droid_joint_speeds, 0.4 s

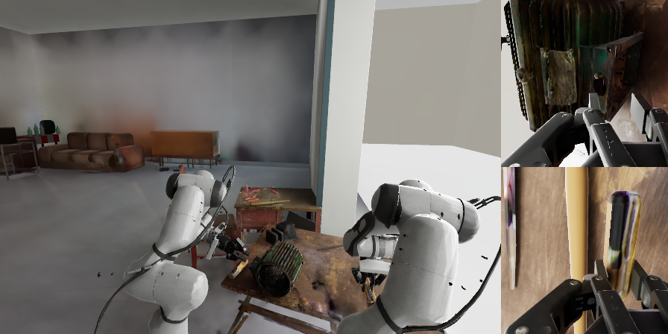R joints -18 26 23 -118 -18 143 4, 598 -250 88, 4 -2 -100, -21 98 -3, 28. L joints 8 38 18 -108 -69 93 61, 569 314 112, 10 -90 -42, 2 43 -90, 37. Camera -499 -203 840, 89 41 -22, 42 -91 0

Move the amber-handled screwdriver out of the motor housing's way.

[-0.14, -0.01, -0.06, 0.01, 0.07, -0.01, -0.19, 1.00, -0.05, -0.01, -0.03, -0.08, -0.08, 0.08, 0.03, 0.58]
